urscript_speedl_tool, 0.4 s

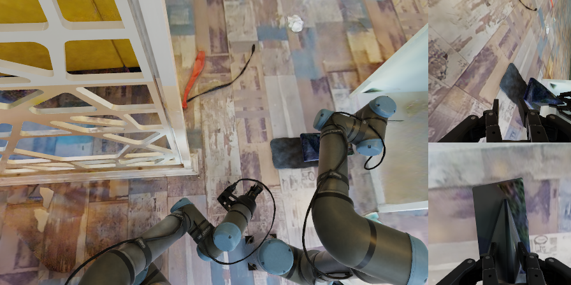R 569 1047 373, -2 100 -4, 2 -4 -100, 37. L 205 1020 164, 44 65 63, 46 -76 46, 34. Camera 1144, 4 95 32, 100 -4 0

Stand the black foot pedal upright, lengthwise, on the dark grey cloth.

speedl(in_tool([-0.059, 0.007, 0.014, 0.01, 0.00, 0.04]), a=5) # right
rq_move(255) # right
speedl(in_tool([0.000, 0.000, 0.000, 0.00, 0.00, 0.00]), a=5) # left
rq_move(154) # left
